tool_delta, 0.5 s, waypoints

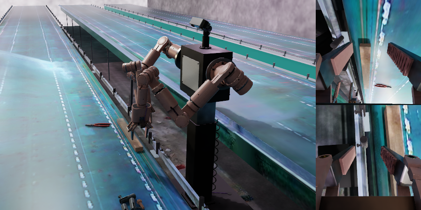R -66 728 1715, 13 88 -46, -96 0 -27, 49. L -92 708 1482, -9 96 25, -94 0 -34, 63. Camera 819, 0 34 94, 100 0 0

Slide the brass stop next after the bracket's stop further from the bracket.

R538488519505504493501 L501501500501500500501
